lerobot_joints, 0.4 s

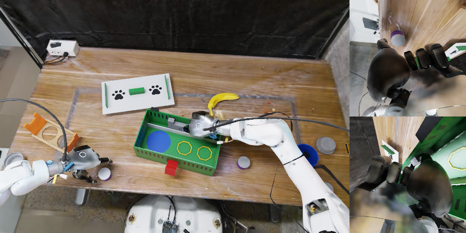R joints -25 -45 -35 -96 -90 53 -10, 552 -73 91, 50 5 -86, -20 -96 -18, 23, tips -27 -145 238, -26 -178 239, -7 -144 142, 13 -146 137, 32 -150 128. L joints 88 67 -14 -101 37 -46 -13, 356 294 61, -9 -15 -98, 86 -51 0, 70, tips -42 129 234, -42 212 235, -12 153 144, 5 159 133, 24 162 123. Camera 111 -8 1038, 46 2 -89, 5 -100 0
{"right_j1.pos": -24.8, "right_j2.pos": -45.3, "right_j3.pos": -34.7, "right_j4.pos": -96.0, "right_j5.pos": -90.3, "right_j6.pos": 53.0, "right_j7.pos": -10.4, "right_grip.pos": 25, "right_thumb_x.pos": -26.5, "right_thumb_y.pos": -144.9, "right_thumb_z.pos": 237.9, "right_index_x.pos": -25.9, "right_index_y.pos": -177.8, "right_index_z.pos": 239.4, "right_middle_x.pos": -7.5, "right_middle_y.pos": -144.2, "right_middle_z.pos": 142.1, "right_ring_x.pos": 12.7, "right_ring_y.pos": -145.8, "right_ring_z.pos": 137.2, "right_little_x.pos": 32.1, "right_little_y.pos": -149.6, "right_little_z.pos": 127.9, "left_j1.pos": 88.0, "left_j2.pos": 66.7, "left_j3.pos": -13.8, "left_j4.pos": -101.4, "left_j5.pos": 37.4, "left_j6.pos": -46.5, "left_j7.pos": -12.8, "left_grip.pos": 73, "left_thumb_x.pos": -41.5, "left_thumb_y.pos": 129.4, "left_thumb_z.pos": 234.1, "left_index_x.pos": -42.3, "left_index_y.pos": 212.3, "left_index_z.pos": 235.1, "left_middle_x.pos": -12.3, "left_middle_y.pos": 152.7, "left_middle_z.pos": 144.3, "left_ring_x.pos": 5.3, "left_ring_y.pos": 158.6, "left_ring_z.pos": 133.1, "left_little_x.pos": 24.0, "left_little_y.pos": 162.3, "left_little_z.pos": 122.8}

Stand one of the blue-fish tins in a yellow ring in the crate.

{"right_j1.pos": -24.9, "right_j2.pos": -45.5, "right_j3.pos": -34.6, "right_j4.pos": -96.2, "right_j5.pos": -90.1, "right_j6.pos": 53.0, "right_j7.pos": -10.3, "right_grip.pos": 37, "right_thumb_x.pos": -28.5, "right_thumb_y.pos": -140.4, "right_thumb_z.pos": 239.4, "right_index_x.pos": -26.6, "right_index_y.pos": -180.7, "right_index_z.pos": 240.2, "right_middle_x.pos": -7.5, "right_middle_y.pos": -144.2, "right_middle_z.pos": 142.1, "right_ring_x.pos": 12.7, "right_ring_y.pos": -145.8, "right_ring_z.pos": 137.2, "right_little_x.pos": 32.1, "right_little_y.pos": -149.6, "right_little_z.pos": 127.9, "left_j1.pos": 88.0, "left_j2.pos": 66.7, "left_j3.pos": -13.8, "left_j4.pos": -101.4, "left_j5.pos": 37.4, "left_j6.pos": -46.5, "left_j7.pos": -12.8, "left_grip.pos": 77, "left_thumb_x.pos": -41.5, "left_thumb_y.pos": 129.5, "left_thumb_z.pos": 234.1, "left_index_x.pos": -42.2, "left_index_y.pos": 212.0, "left_index_z.pos": 235.1, "left_middle_x.pos": -12.3, "left_middle_y.pos": 152.7, "left_middle_z.pos": 144.3, "left_ring_x.pos": 5.3, "left_ring_y.pos": 158.6, "left_ring_z.pos": 133.0, "left_little_x.pos": 24.0, "left_little_y.pos": 162.3, "left_little_z.pos": 122.8}
